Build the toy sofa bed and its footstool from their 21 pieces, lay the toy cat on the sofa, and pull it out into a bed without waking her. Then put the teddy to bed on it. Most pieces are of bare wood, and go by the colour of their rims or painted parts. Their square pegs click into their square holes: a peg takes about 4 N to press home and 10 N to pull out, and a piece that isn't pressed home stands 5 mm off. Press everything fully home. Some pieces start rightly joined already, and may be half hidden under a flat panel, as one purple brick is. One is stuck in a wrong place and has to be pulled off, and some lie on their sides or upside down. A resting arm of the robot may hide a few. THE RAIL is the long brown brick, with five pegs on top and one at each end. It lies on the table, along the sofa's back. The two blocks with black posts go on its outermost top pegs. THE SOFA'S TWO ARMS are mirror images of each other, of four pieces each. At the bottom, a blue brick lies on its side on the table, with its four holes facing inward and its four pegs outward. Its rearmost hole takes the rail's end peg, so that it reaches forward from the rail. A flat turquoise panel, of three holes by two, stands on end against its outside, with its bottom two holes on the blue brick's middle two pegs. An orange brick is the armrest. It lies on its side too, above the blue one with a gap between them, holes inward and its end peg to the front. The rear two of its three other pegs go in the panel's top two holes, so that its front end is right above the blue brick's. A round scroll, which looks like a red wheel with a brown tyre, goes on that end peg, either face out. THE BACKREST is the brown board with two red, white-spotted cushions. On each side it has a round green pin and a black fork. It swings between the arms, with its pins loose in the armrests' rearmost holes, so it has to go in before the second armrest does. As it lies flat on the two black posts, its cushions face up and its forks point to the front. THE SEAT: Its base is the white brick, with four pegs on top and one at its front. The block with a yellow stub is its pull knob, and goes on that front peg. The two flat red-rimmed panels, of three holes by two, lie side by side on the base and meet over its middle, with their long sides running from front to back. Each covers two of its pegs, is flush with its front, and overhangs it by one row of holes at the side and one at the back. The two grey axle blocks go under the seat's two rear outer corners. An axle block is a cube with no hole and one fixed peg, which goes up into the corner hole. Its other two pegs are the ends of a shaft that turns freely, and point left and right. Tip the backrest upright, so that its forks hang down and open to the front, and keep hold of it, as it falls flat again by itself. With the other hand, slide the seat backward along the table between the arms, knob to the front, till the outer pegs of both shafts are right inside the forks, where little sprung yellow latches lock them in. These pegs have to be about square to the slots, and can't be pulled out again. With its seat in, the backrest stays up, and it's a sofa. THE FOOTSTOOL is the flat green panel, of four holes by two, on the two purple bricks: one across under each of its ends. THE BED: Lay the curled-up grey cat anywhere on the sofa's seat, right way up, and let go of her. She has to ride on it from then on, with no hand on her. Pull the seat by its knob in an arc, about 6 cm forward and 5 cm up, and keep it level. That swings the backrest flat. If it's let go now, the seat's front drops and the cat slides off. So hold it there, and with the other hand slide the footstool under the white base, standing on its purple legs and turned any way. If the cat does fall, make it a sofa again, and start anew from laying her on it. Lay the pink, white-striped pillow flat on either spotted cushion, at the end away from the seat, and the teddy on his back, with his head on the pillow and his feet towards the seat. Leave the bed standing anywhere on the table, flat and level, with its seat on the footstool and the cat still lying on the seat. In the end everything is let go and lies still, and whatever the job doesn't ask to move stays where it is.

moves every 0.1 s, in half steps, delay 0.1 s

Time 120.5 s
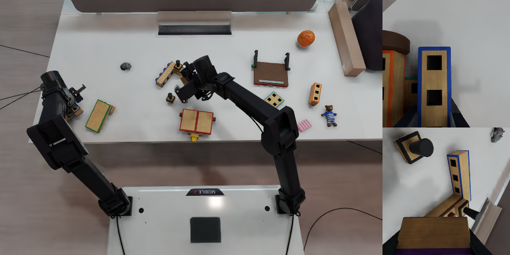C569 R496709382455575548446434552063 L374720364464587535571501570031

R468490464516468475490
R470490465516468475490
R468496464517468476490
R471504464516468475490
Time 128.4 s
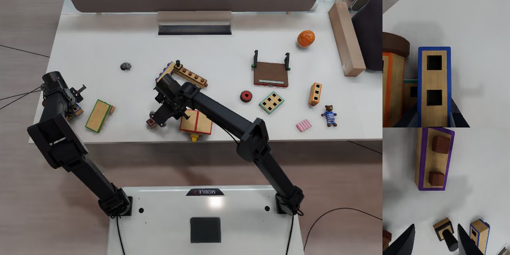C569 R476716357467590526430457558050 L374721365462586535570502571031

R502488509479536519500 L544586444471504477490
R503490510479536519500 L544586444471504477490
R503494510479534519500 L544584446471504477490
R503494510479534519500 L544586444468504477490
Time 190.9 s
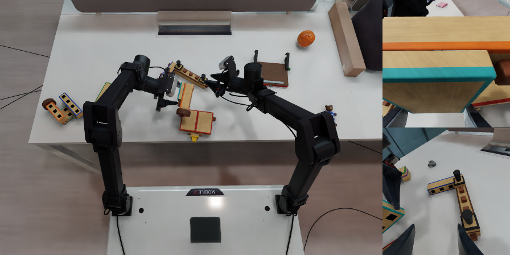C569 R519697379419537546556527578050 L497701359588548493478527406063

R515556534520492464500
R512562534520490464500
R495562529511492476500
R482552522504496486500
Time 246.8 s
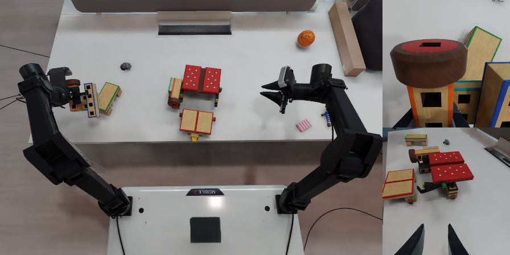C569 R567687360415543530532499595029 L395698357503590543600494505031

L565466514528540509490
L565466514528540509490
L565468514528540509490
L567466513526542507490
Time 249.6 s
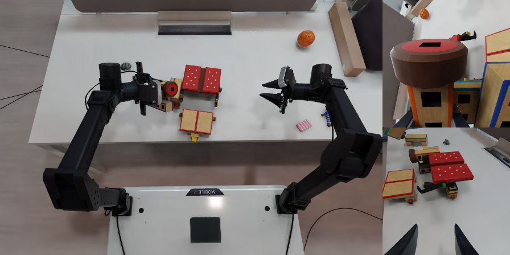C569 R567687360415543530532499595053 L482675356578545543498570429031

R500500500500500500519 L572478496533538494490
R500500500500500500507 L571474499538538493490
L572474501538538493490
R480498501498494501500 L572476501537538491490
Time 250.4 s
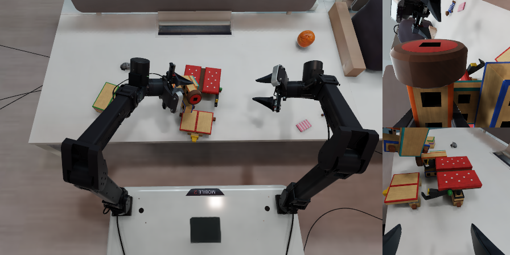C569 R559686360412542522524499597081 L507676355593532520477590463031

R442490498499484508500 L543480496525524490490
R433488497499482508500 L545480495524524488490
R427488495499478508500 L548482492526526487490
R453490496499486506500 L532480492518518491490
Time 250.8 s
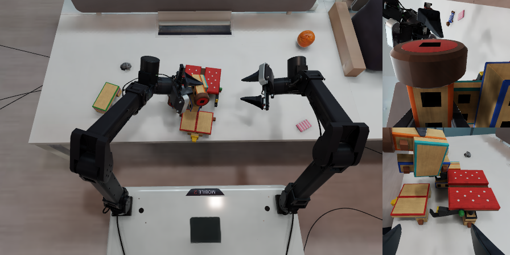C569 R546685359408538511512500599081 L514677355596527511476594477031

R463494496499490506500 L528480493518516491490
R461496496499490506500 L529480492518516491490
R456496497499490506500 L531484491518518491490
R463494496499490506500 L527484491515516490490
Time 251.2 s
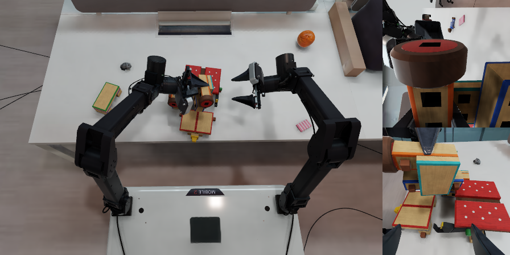C569 R538684359406535504504500600081 L519678354597524506476596487031

R473494499499494506500 L521482494514514492490
R478498498 L519480495512512493490
R479500499 L518480493511510491490
R482502499498498501500 L517482492509510492490
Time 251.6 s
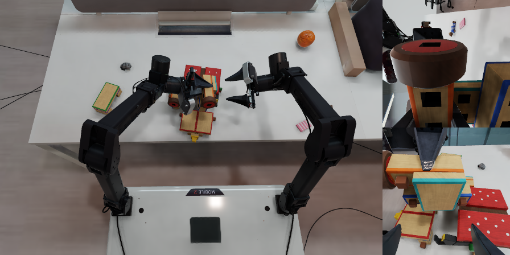C569 R533684358406533501501500600081 L522678354597523502477597493031

R483500498 L515484493509510492490
R484502500 L515486493508512494490
R486504501 L515482493509510492490
R492504499 L511480491508508494490
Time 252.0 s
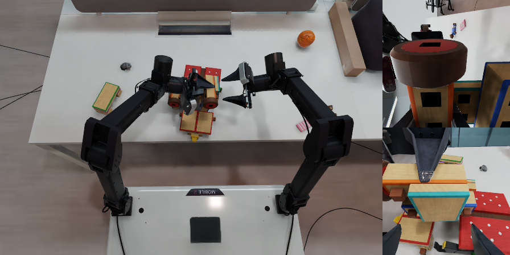C569 R530684358405532499499500600081 L524678353598522500478598496031

R497504500 L508480494505508493490
L506482495503506495490
L505484493503506495490
L503484495503506495490
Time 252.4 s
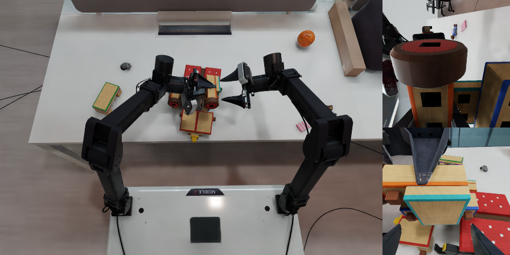C569 R529684358405532499499500600081 L525678353598521499479598498031

L505484496503504495490
L503490497
L502496499
hold
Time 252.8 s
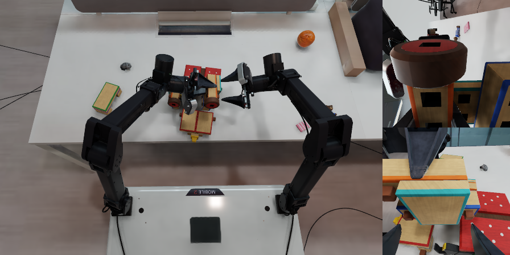C569 R529685358406533499500501600081 L525676353598519498481598500031

hold
hold
R487502500
R476506499
R479506499
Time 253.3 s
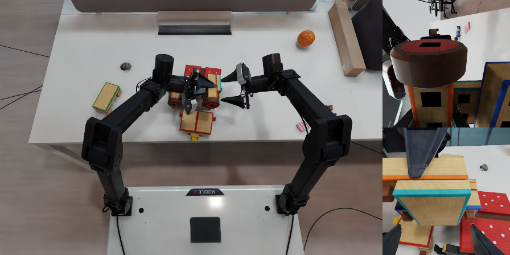C569 R528686358406533499500501600081 L525676353598519497481598500031

R484504503
R487502503
R484502503
R491502502
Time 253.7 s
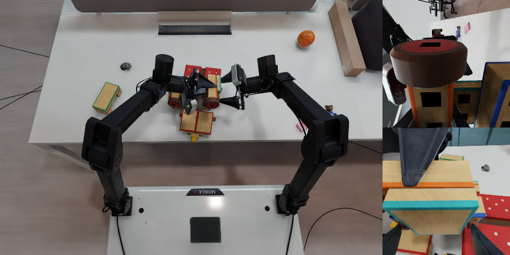C569 R524687358406533499500501600081 L525676353598519497481598500031

R491502502
R488506502
R486506501
R487504503
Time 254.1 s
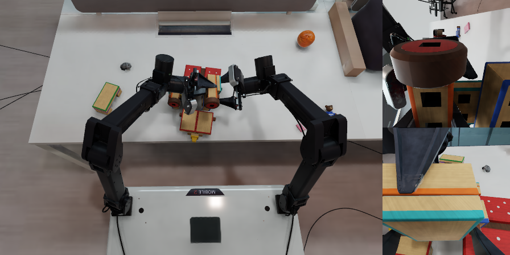C569 R522687358406533499500501600081 L525676353598519497481598500031

R494504502
R498504501
R500504503
hold
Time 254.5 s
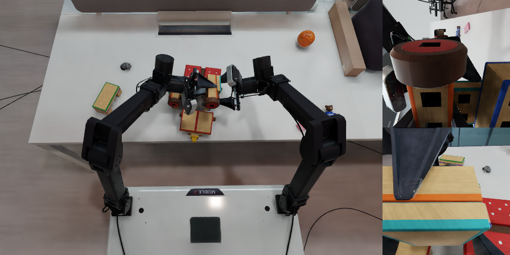C569 R521687358406533500500500600081 L525676353598519497481598500031

R500502503500500500460
R500502503500500500460
R500502503500500500460
R500502500500500500460
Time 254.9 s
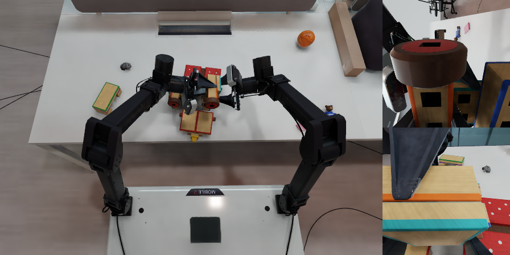C569 R521687358406533500500500600063 L525676353598519497481598499031

R500502500500500500460
R501502502500500500460
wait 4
L500498500500500500514
L500498500500500500509
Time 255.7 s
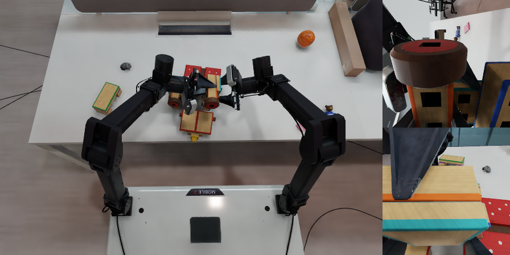C569 R521688358406533499500500600063 L525676353598519498481598499032

L500498500500500500506
hold
L481498502
L460494504
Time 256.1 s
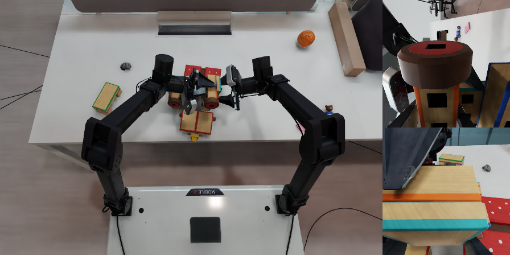C569 R521688358406533500500501600063 L525676352598519497481598500040

L447492501
L444492504
L461498506495498504500
L476506509487496506500
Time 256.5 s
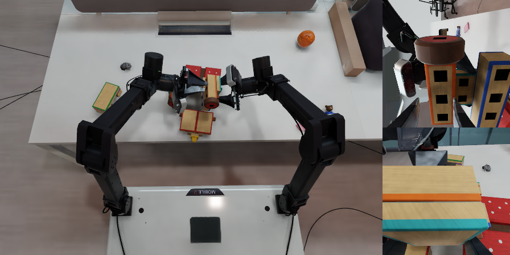C569 R521688358406534500500501600063 L516673353598518498482598500039

R499496498 L479520512476490509500
R497496497 L475526517470488511500
R511490501500500500490 L469528525463484514500
R523486507502502499490 L464532526459482515500
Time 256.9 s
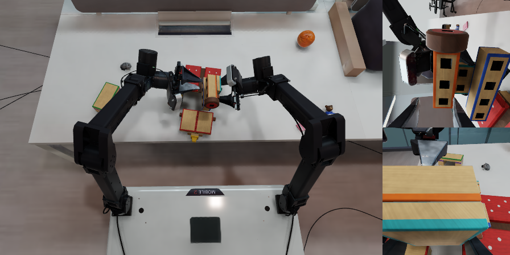C569 R521689358406534500501501600063 L512673355598521499479597489039

R541478513501504494490 L463538524456480515500
R552474517504506492490 L463538524456480515500
R562492517503508487490 L463538524456480515540
R569510516502510486490 L462540523456482515540
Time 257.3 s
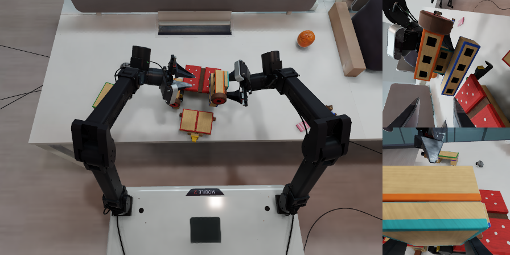C569 R530685361407538504504500600063 L506675360596527504476591465046

R564532515500508487490 L462542523456482515527
R555550517500506487490 L462544520457482517508
R530540509498502491490 L476536512469488512500
R526544507499502493490 L475538510469488512500
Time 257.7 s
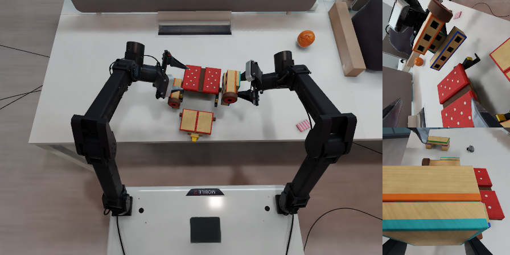C569 R541691365411545509510500600063 L499679365594535507474579445080

R529552507501504494490 L468540515464484513500
R526544507 L473536511470488511500
R528548509501504494490 L473540511469488512500
R528554506502502496490 L468544515464486513500
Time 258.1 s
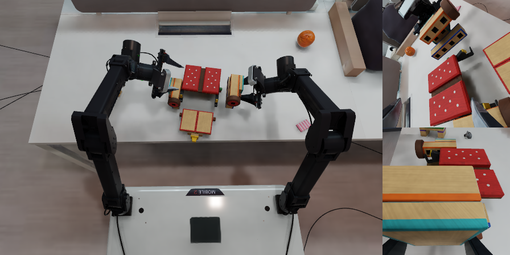C569 R546699366413548511512499599063 L495682368591540507475569432080

R520546502 L475540507470488511500
R520546502499502496490 L471542508468486511500
R520548502502502496490 L467546514463486512500
R508550501 L463556517456484515500
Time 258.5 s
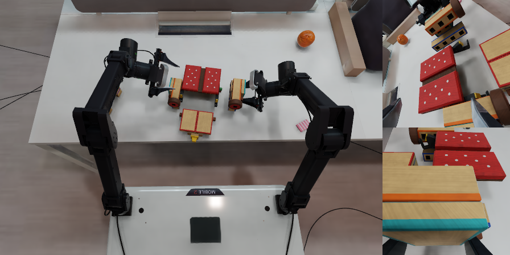C569 R550708366414550512513498599063 L491686371589545507478557421080

R495542504 L459558515454482516500
R490520503 L460558511454482514500
R494508499 L460558511454484514500
L459564510453484515500
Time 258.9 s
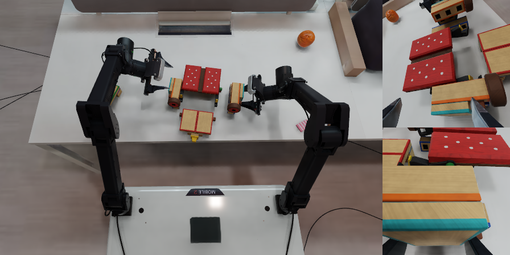C569 R550714367415551513513497599063 L484694376585552505484536408080

L460566504453484515500
L473548496468490511500
L484546493476496509500
L489548493481502505500
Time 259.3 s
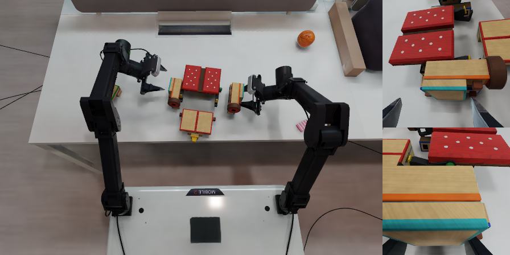C569 R550714367415551513513497599063 L479702378582557501490516402080

L490554490479502506500
L490548488481502505500
L490536490487502506500
L491526489488502504500
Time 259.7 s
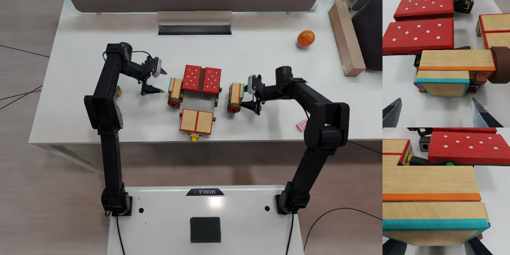C569 R550714367415551513514498599063 L478708379581558496489509401080

L494526487488504504500
L497528487488504504500
L499532486488506504500
L502530486488506504500
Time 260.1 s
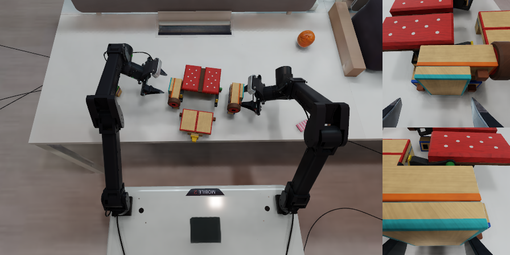C569 R550714367415551513514498599063 L478710379581558494488507401080

L502528483487506503500
L500522484490506503500
L497518487490504503500
L497514487493502503500
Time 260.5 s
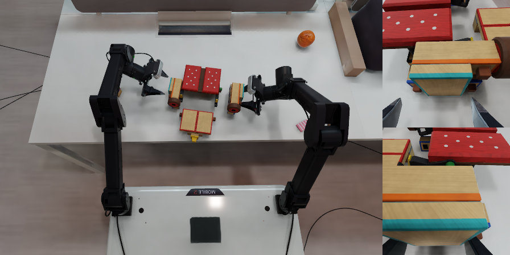C569 R550714367415551513514498599063 L479712379581558491485506401080

L496516485493500503500
L496514488493500503500
L495506491494502502500
L498504491494502502500
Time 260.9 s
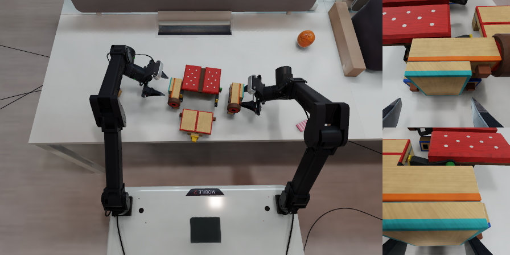C569 R550714367415551513514498599063 L479713378581558490485504401080

L498510491494500502500
L498510494
hold
L500496503
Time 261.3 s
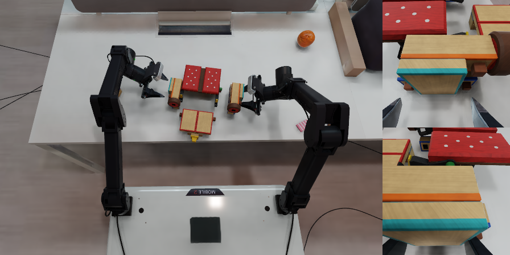C569 R550714367415551513514498599063 L478715377580559488484501401080

L501494502
hold
hold
hold
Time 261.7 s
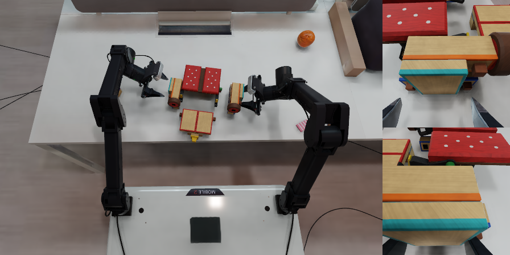C569 R550714367415551513514498599063 L478714377580559488484502401080

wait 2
L512512498499500496500
L522520498498500491500
L520514499500500490500
L521510501500500490500
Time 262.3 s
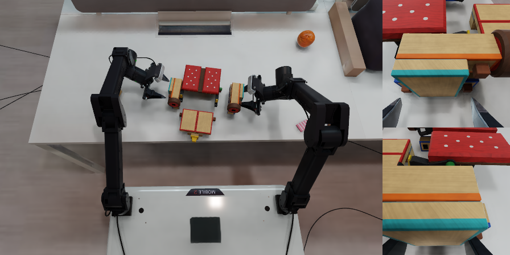C569 R550714367415551513514498599063 L480717376581557488484501401080

L518510501500500490500
L518510501500500490500
L516512500498500491500
L516512500499500493500
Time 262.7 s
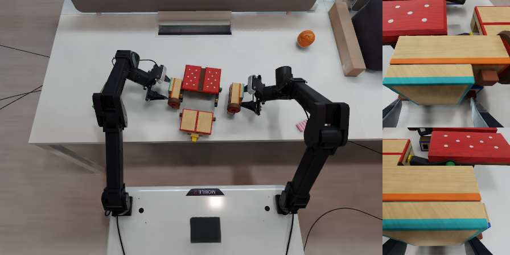C569 R550714367415551513514498599063 L483719376583554488484502401080

L512512498498500494500
L512512498498498494500
L514512499498498491500
L511508501499500493500
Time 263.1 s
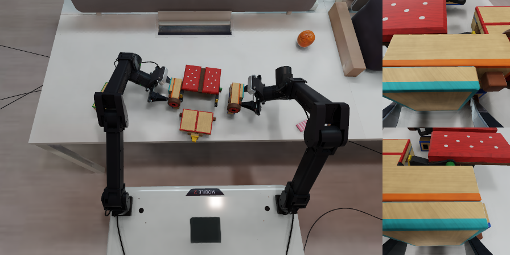C569 R550714367415551513514498599063 L485721376584552487484502401080

L508498504
L504498502
hold
hold
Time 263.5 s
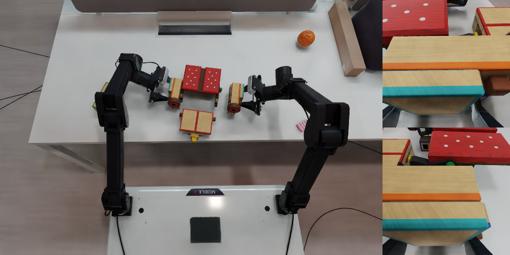C569 R550714367415551513514498599063 L486721376585551488484503401080

hold
hold
L502502499499500498460
L500500500500500500460
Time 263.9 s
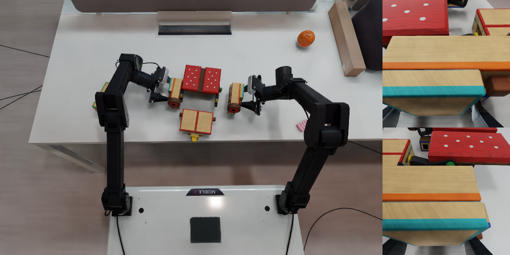C569 R550714367415551513514498599063 L486721376586550487484502401073

L500500500500500500460
L500500500500500500460
L500500500500500500460
L500500500500500500460
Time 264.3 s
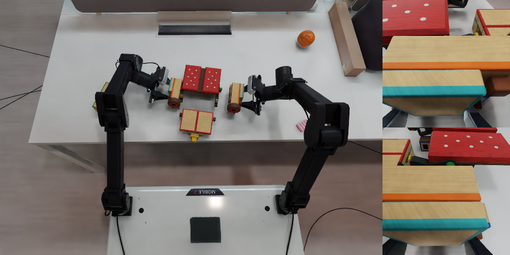C569 R550714367415551513514498599063 L486721376586550487484502401063

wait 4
R488508502
R477514503
R477512503
R481510505
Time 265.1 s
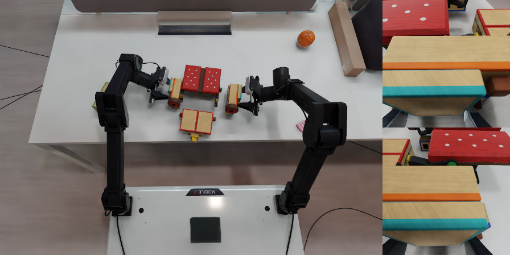C569 R548716366415551512513499599063 L486721376586550487484502401063

R487512506
R487512506
R488512504
R489510506
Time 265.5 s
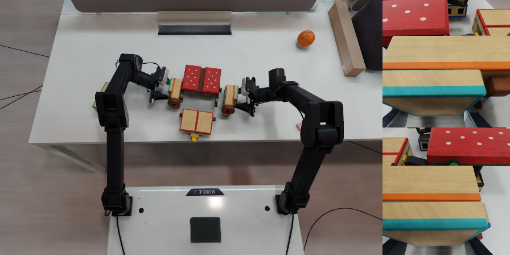C569 R545718367415551512513499599063 L486721376586550487484502401063

R489508506
R489506506
R493502503
R497502503
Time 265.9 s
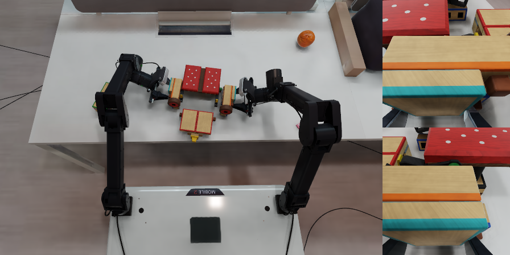C569 R543719367415551512514499599063 L486721376586550487484502401063

hold
R501500504
R500500503
hold
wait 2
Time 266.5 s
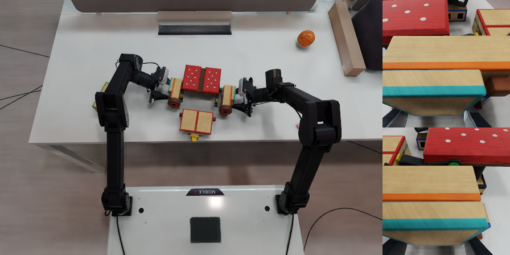C569 R543720367415551513514498599063 L486721376586550487484502401063

hold
hold
R498500501
R497500503
R497500503
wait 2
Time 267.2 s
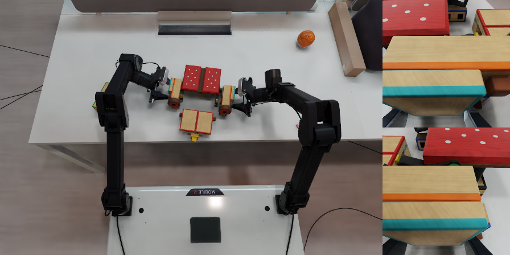C569 R543720367415551513514498599063 L486721376586550487484502401063

hold
R500500503
R499500506
R498500504
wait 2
